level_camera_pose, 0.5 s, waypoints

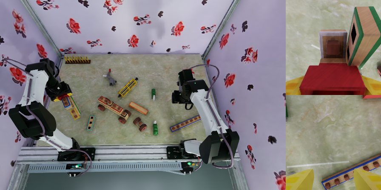R 227 752 383, 2 97 24, 100 -2 -3, 48. L -431 759 404, 0 100 -1, 86 0 51, 51. Camera 912, 2 88 48, 100 -2 0
R557688346502597524600498497048 L392690351500600499586500551051

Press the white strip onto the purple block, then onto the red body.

L399685351501600498600499507010
